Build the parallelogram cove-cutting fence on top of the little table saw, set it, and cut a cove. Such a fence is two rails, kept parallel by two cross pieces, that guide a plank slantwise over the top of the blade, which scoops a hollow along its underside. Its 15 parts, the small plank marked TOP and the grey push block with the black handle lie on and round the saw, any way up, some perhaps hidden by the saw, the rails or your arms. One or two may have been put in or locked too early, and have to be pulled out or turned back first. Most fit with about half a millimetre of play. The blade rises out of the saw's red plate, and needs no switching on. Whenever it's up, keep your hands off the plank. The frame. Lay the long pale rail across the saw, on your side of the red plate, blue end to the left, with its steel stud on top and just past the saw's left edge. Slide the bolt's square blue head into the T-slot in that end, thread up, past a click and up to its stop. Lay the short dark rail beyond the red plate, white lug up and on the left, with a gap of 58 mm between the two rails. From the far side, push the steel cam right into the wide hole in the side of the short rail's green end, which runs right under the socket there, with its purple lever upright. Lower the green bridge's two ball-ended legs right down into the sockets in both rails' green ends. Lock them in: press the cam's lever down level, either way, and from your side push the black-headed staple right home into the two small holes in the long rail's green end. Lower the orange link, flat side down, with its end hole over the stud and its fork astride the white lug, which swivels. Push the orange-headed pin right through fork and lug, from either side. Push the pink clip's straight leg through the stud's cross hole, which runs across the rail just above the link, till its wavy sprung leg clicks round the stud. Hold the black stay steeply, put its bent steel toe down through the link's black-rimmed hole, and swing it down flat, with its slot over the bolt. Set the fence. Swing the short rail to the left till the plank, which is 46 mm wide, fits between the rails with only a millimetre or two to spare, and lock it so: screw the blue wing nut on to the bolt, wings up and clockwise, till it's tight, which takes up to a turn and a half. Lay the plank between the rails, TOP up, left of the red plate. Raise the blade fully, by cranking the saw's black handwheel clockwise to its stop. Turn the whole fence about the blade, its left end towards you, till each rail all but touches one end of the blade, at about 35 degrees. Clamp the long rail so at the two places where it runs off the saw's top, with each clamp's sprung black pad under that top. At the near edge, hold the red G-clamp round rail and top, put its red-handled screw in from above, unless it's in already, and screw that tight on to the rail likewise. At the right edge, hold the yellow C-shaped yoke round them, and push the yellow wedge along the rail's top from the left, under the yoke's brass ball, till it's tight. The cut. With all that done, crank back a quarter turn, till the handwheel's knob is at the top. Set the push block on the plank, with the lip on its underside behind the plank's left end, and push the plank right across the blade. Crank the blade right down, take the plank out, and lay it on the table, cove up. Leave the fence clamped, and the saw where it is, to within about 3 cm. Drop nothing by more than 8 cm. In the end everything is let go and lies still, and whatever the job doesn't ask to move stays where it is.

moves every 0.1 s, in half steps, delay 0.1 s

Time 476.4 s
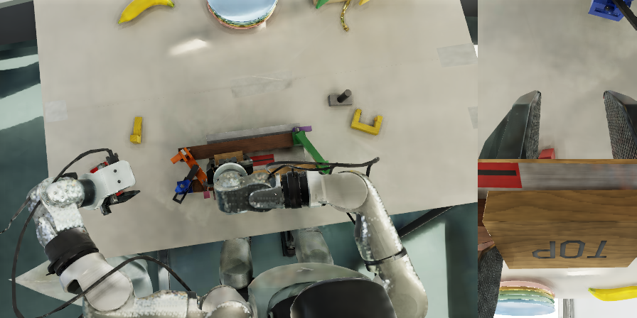C580 R497680284493587548401501483064e547633264 L450669268545587520541500409031e457623224

R488500501
R492496503e491484493
R495494506e492482495
R499494506
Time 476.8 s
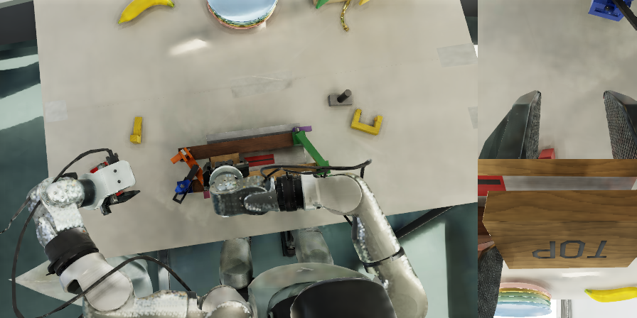C580 R495680283492587549401501483064e545632263 L450669268545587520541500409031e457623224

R500498504
R497494506
R497494506
R499494506
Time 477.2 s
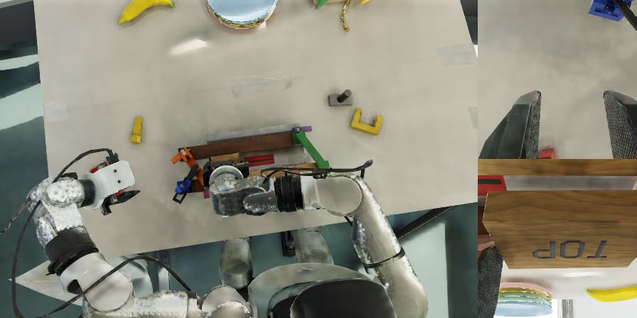C580 R495680284493587549401501484064e545631263 L450669268545587520541500409031e457623224

R500498502
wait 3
R500504502490500499490
R500510500478500498490
R498514498478500500490
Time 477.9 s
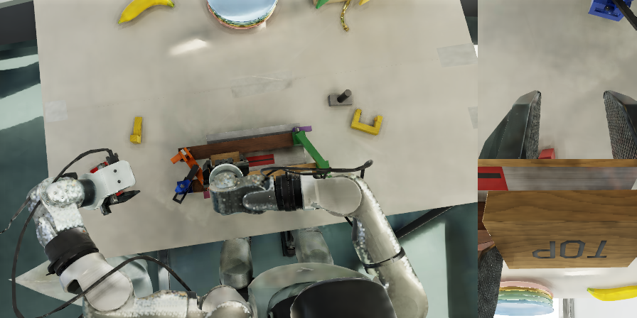C580 R495680284493588547401501484064e544631262 L450669268545587520541500409031e457623224

R498516496482498500490
R498514498490498501490
R498512500
R498508500500500500490
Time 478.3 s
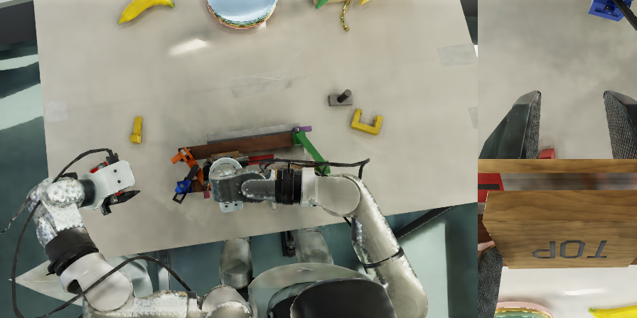C580 R495682285493592540401500484064e544632262 L450669268545587520541500409031e457623224

R500508502502500500490
R500508500508500501490
R500510498512498501490e500494500
R500512498514498502490e500494500
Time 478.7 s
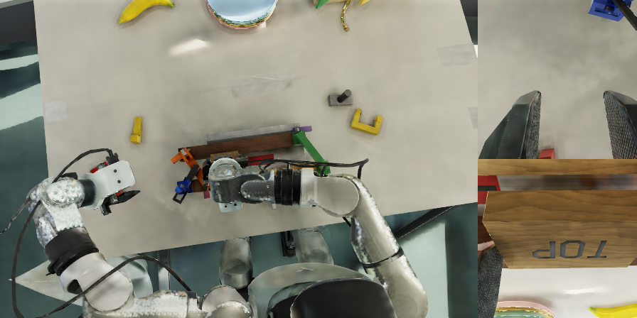C580 R495683285493590542401500485064e544632262 L450669268545587520541500409031e457623224

R500512496514500502490
R502516496508500501490
R503520494504498500490
R503520494
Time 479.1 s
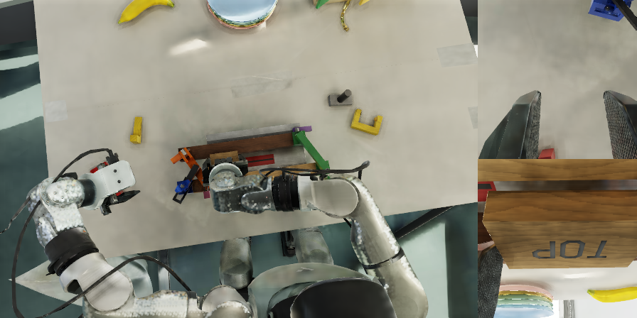C580 R494683285492586550401499485064e544631262 L450669268545587520541500409031e457623224

R503518494
R503518494
R503518494
R503518494
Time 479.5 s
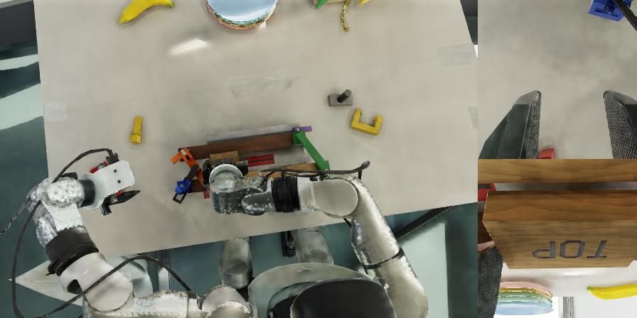C580 R494683285491586551401499484064e544631262 L450669268545587520541500409031e457623224

R503518494
R503518494
R503518494
R503502494
R505486494
R503488492
R501492494
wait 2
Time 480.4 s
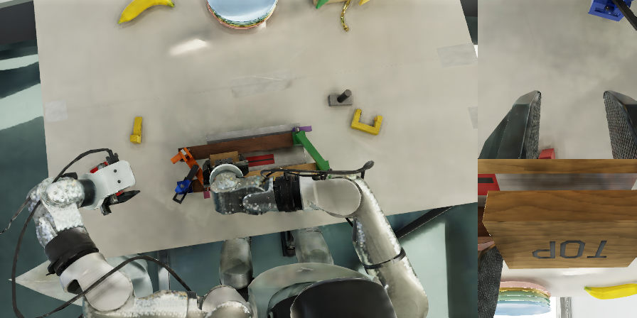C580 R494681285491586550401499483064e544630262 L450669268545587520541500409031e457623224

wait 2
R502500498490500499490
R502502496480502496490
R504504498480502496490
R502508498484502496490
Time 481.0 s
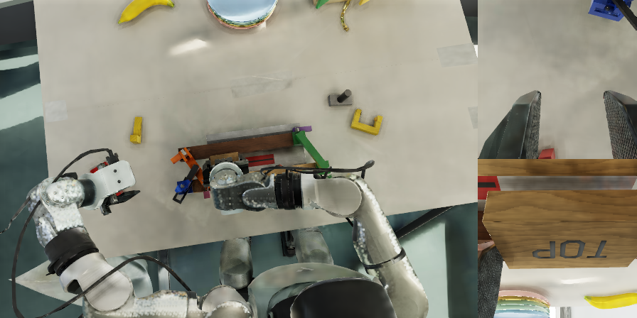C580 R495681284492589544401499484064e544630262 L450669268545587520541500409031e457623224

R500510498490500499490
R500512502
R500508504
R499506506
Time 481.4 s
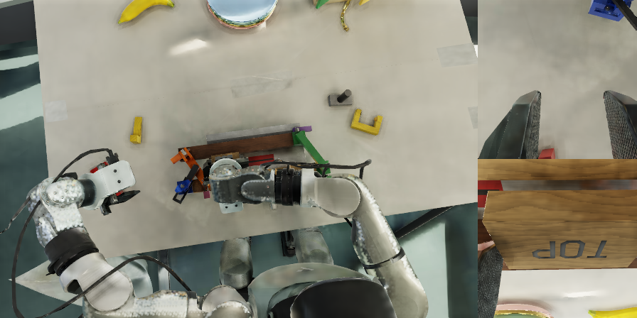C580 R495683284493592539401500484064e544631262 L450669268545587520541500409031e457623224

R500506504502500500490
R500506502506500501490
R500508500510500501490
R502508502514500500490
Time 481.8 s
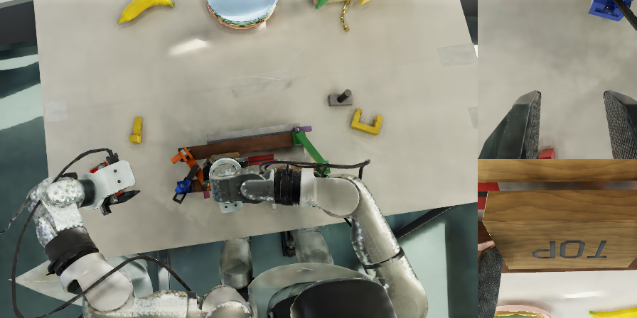C580 R495683284493591540401499484064e544631262 L450669268545587520541500409031e457623224

R502508502516500502490
R502508502518500502490
R502510500512500501490
R502512502508500501490
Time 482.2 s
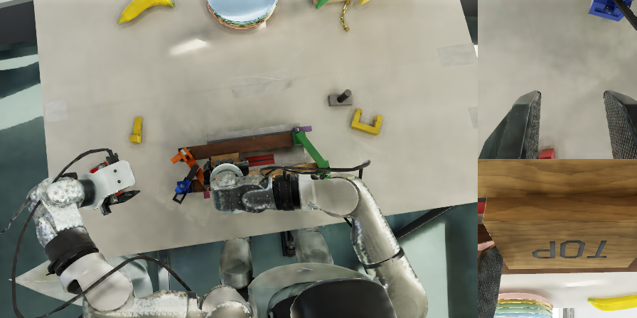C580 R495684284492588547401499484064e544632262 L450669268545587520541500409031e457623224

R502508502
R500506502
hold
Re496494498
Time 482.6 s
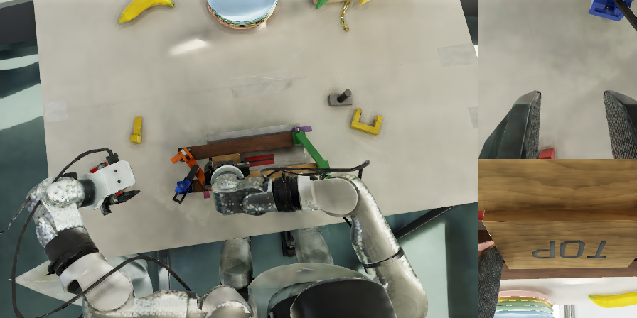C580 R495685284492587549401499485064e544632262 L450669268545587520541500409031e457623224

Re496494498
R500506500
R500510498
R500512498
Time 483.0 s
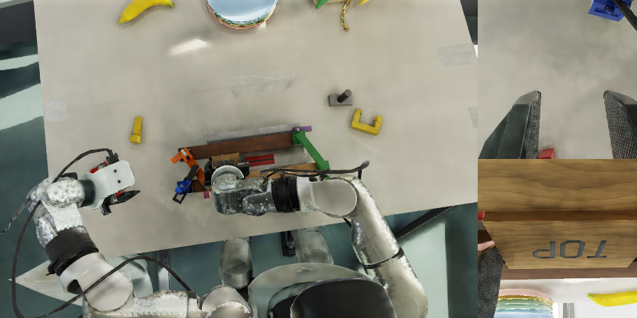C580 R495686284492587549401500484064e544632262 L450669268545587520541500409031e457623224

R502512500
R500512502
R498514500
R498510502
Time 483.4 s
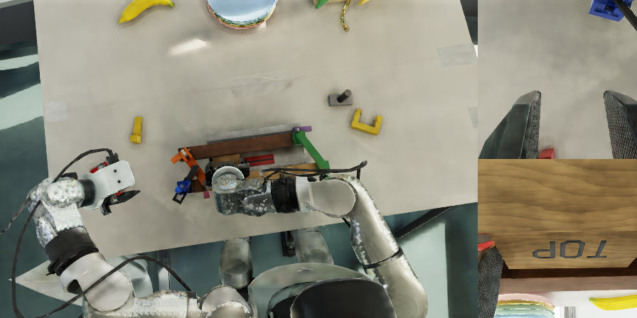C580 R495688284492587549401499485064e544633262 L450669268545587520541500409031e457623224

R500504502
hold
hold
R500502500502498498514
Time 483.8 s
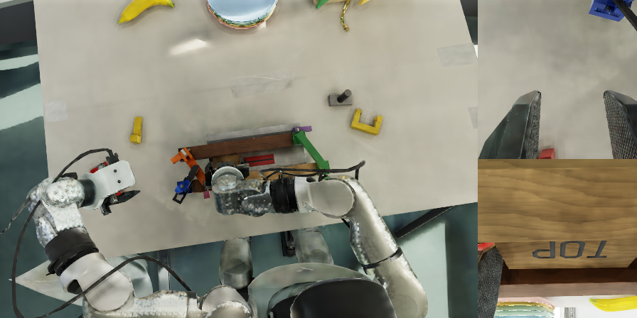C580 R495688284492587549401500485064e543633262 L450669268545587520541500409031e457623224

R500502500502498498509
R500502500500498498506
hold
hold
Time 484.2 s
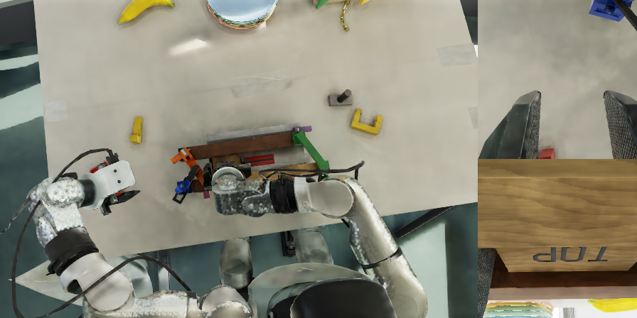C580 R495689284492587549401500484072e543633262 L450669268545587520541500409031e457623224

hold
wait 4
R502474486
R505448474500502502500
R525436454493500513500
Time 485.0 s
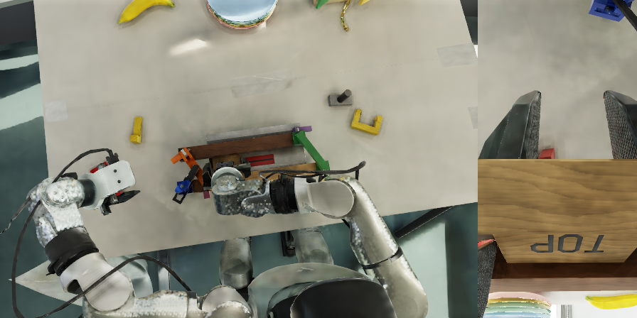C580 R495686283492586550401500483072e545632262 L450669268545587520541500409031e457623224

R546438443484498520500
R559460436479494526500
R558480432479492528500
R551494441481492526500
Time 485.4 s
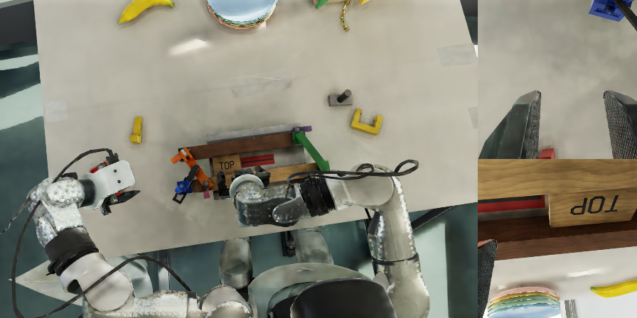C580 R505677277483588543402488485072e557626266 L450669268545587520541500409031e457623224

R550496445481492528500
R552498447483490530500
R548498451485492527500
R542514450487490525500
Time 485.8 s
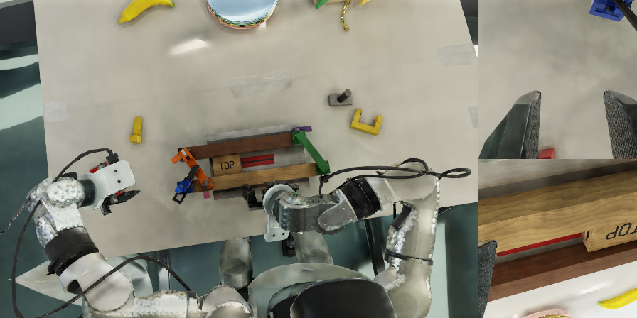C580 R516677269469589532405472487072e573628267 L450669268545587520541500409031e457623224

R541530454487492525500
R543540458487492523500
R526528469492492515500
R515528475495492510500
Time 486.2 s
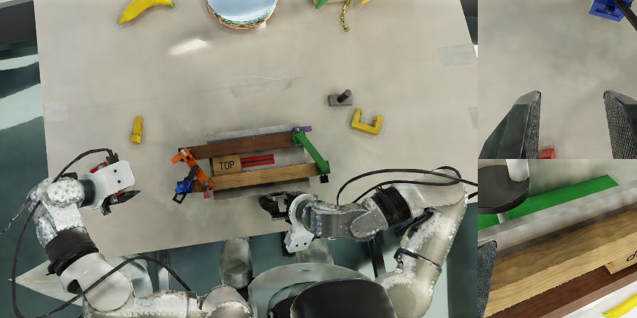C580 R524682263456587525410458488072e586633264 L450669268545587520541500409031e457623224

R510532479495494508500
R514536483495496506500
R512530483495494506500
R510524485498496504500
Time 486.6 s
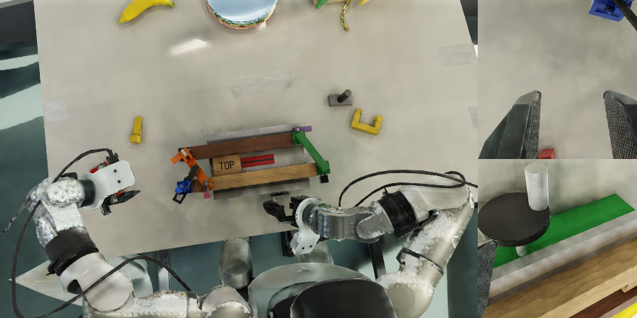C580 R526687261452585521412454487072e591637262 L450669268545587520541500409031e457623224

R507520487498496504500e517524488
R505518487e515524488
R505514488498496504500
R503510492
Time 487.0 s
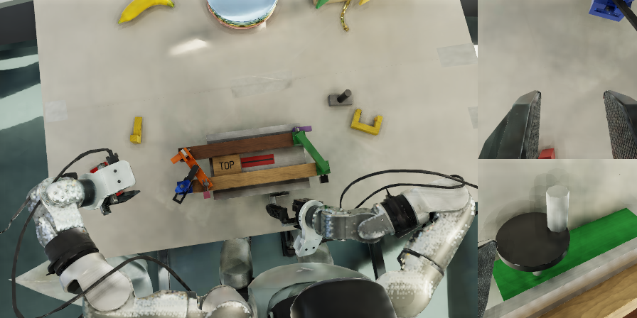C580 R528691259451585520413452487072e593640260 L450669268545587520541500409031e457623224

R505514490498498504500
R503512488
R503506488
R501502490
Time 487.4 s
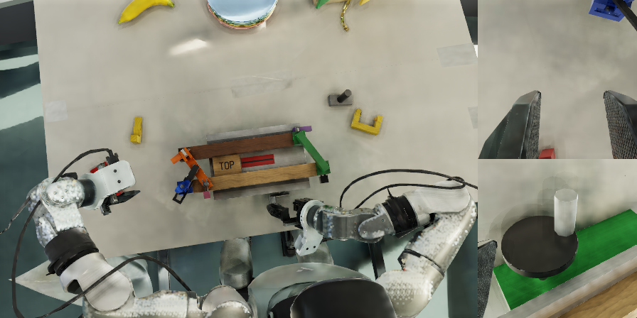C580 R529692259450584520414451487072e595641260 L450669268545587520541500409031e457623224

R499502488
R499502488
R501502490
R501500490
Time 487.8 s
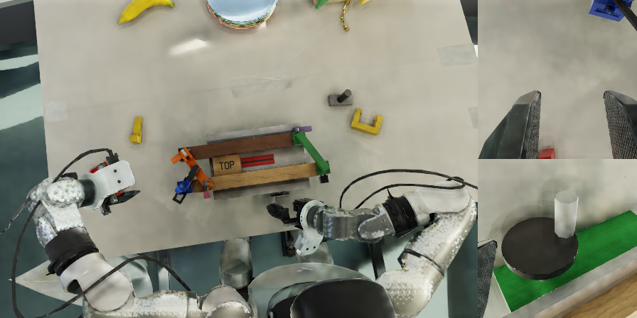C580 R529692259449584519414451487072e595641260 L450669268545587520541500409031e457623224

R501500494
R498500496
hold
hold
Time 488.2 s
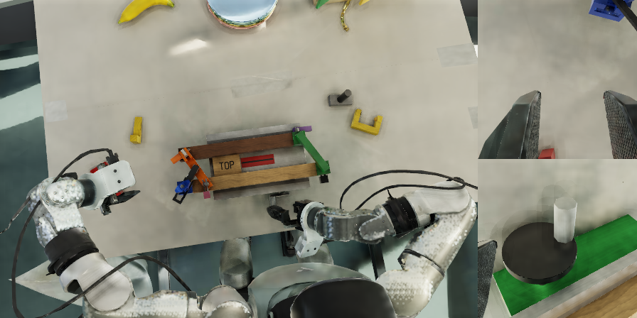C580 R529692258449584519414451487072e595642259 L450669268545587520541500409031e457623224

R494512501500500500460
R488522503500500502460
R485528508500502502470
R487526513502502500489
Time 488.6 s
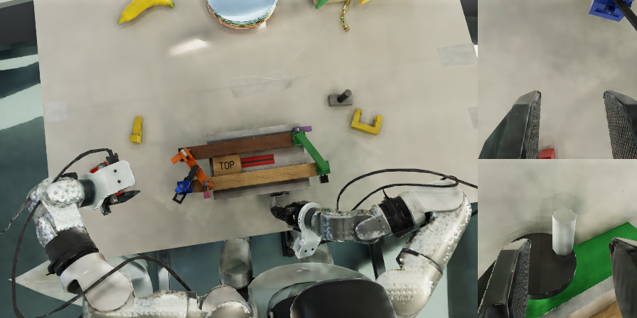C580 R527695258448584517414450487035e593643260 L450669268545587520541500409031e457623224

R491518509
R493514509
R493514507
R491512505
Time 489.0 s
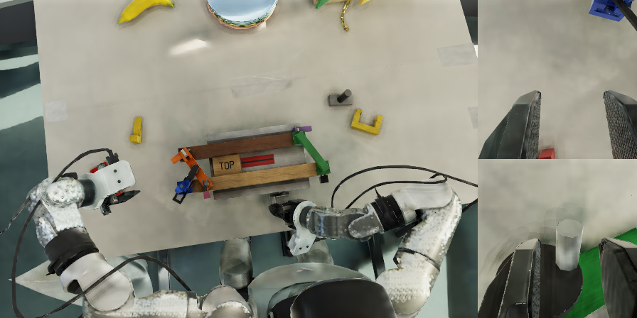C580 R525698259449584518414450487028e591646261 L450669268545587520541500409031e457623224

R493512507e498518498
R491512507e498518496
R491508507
R491500507
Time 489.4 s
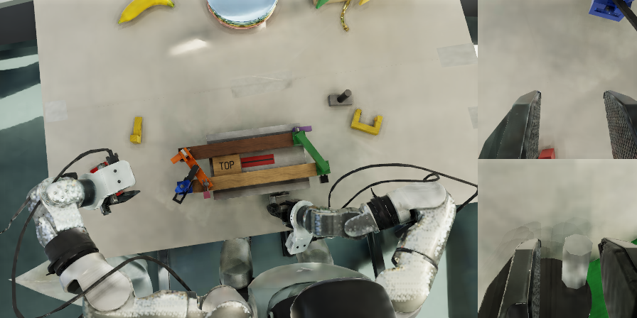C580 R524701259449584518414450488028e590649261 L450669268545587520541500409031e457623224

R497498506
R498498504
R498498504
R498498504
R498498502
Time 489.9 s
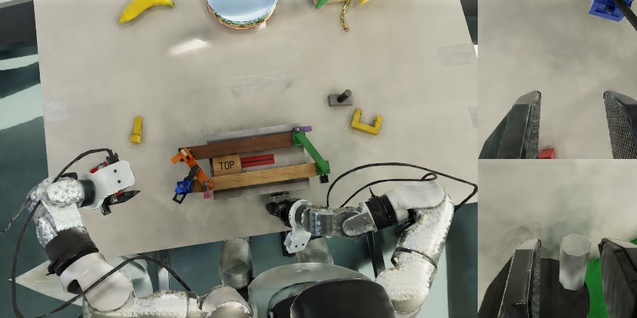C580 R524701259449584518414451487028e590649261 L450669268545587520541500409031e457623224

hold
R498500500498500502482
R498500500498500500482
R500500500498500500491
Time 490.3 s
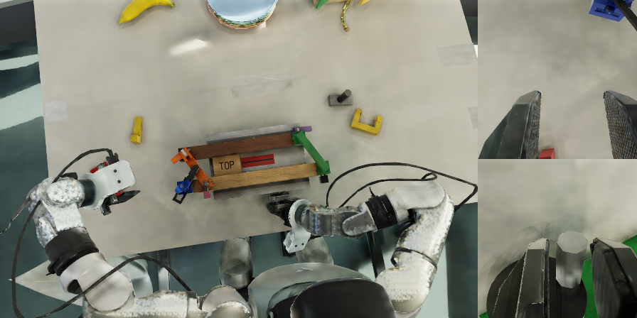C580 R524701260448584519414450487017e590649261 L450669268545587520541500409031e457623224

hold
hold
hold
R500500500500500500507
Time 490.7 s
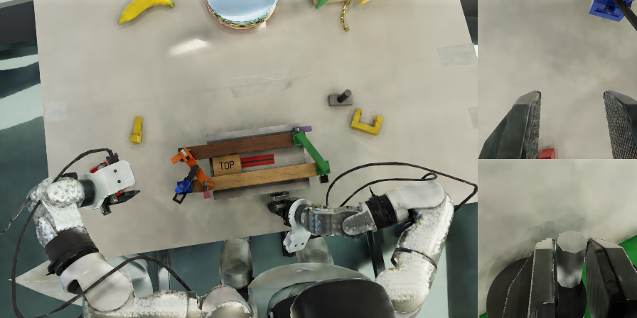C580 R524701260448584518414450487014e590649261 L450669268545587520541500409031e457623224

hold
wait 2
R502492500
R504482500
R510478501
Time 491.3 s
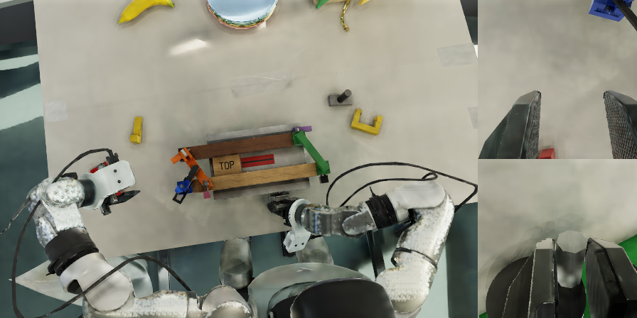C580 R524700260448584518415450487014e590649261 L450669268545587520541500409031e457623224

R514478502
R520484502
R522488502
R524494503
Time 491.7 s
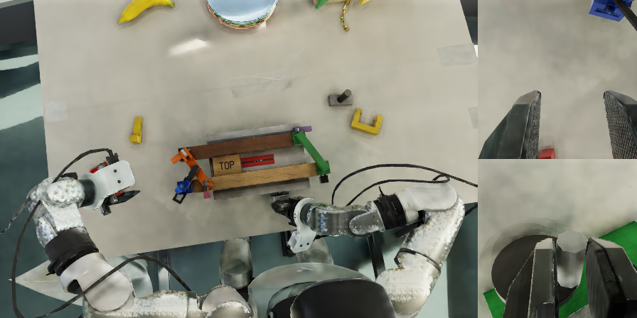C580 R526697260448583518415449487014e593646260 L450669268545587520541500409031e457623224

R526498503
R524506503
R522510502
R518514502
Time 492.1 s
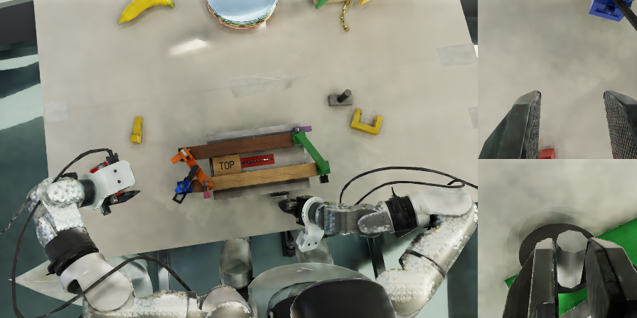C580 R530697261448583518415449487014e597643257 L450669268545587520541500409031e457623224

R518518502e516510486
R514518502e511514487
R508518503
R504516502
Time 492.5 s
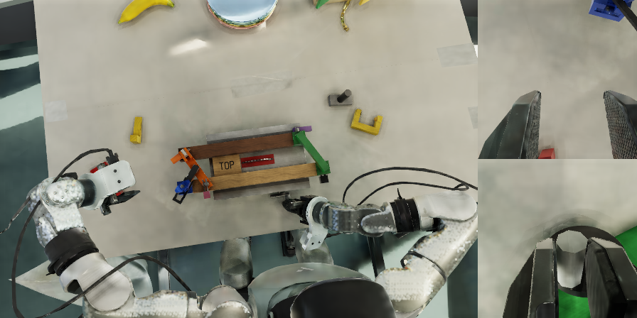C580 R533699261448584518415449488014e599644255 L450669268545587520541500409031e457623224

R504518502
R502512500
R500506500
R500504500
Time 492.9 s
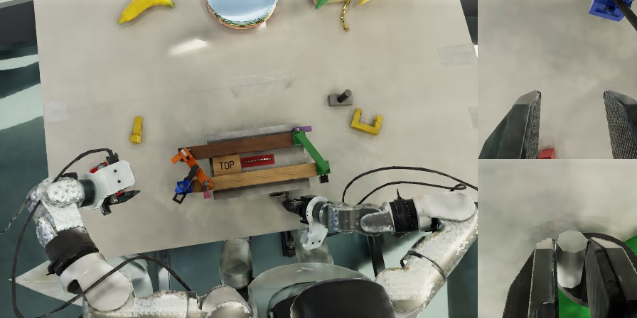C580 R533701261448584518415450487014e599645255 L450669268545587520541500409031e457623224

R500504500
R500504500
R500504500
R500504500
R500504500
R500502500500500500514
R500500500500500500514
R500500498500500500508
